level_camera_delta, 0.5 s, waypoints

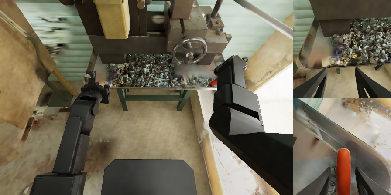R 409 555 448, 20 93 32, 55 17 -82, 44. L -188 475 340, 9 44 89, 100 0 -10, 48. Base. Camera 586, 1 86 50, 100 -1 0

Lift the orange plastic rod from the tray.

R500500500500500500467 L500500500500500500501 B500500500
